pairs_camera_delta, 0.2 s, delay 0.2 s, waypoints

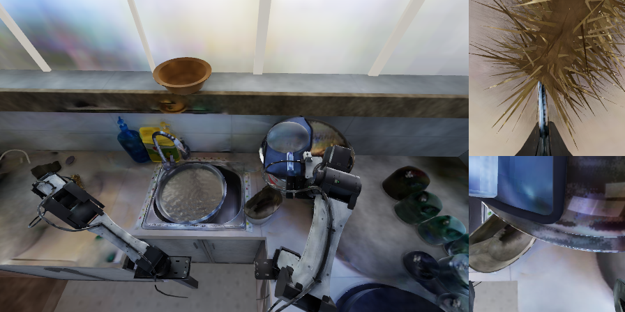R 227 107 645, -1 18 98, 100 3 1, 98. L -677 254 898, 1 64 77, 63 -60 50, 4. Camera 887, 0 -62 -79

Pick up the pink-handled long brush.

R: position x=+0 y=+0 z=+0 | L: position x=-2 y=-1 z=+5 rotation rx=+1.2 ry=-1.5 rz=-1.8 grip=+31
